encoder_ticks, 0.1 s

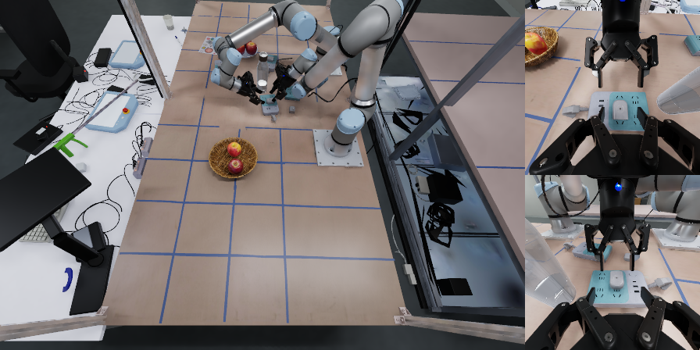R joints 117 -34 50 -52 -76 190, 417 66 71, -81 -15 -56, -18 98 0, 88. L joints -130 -104 -138 -2 117 -44, 363 57 74, 58 11 -80, 18 -98 0, 68. Camera 445 1128 1024, -3 -49 -87, -100 -1 4
3381,1666,2621,1461,1188,4206,88,567,864,483,2021,3383,1545,68

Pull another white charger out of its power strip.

3382,1662,2643,1442,1189,4207,88,572,844,483,2045,3380,1550,68
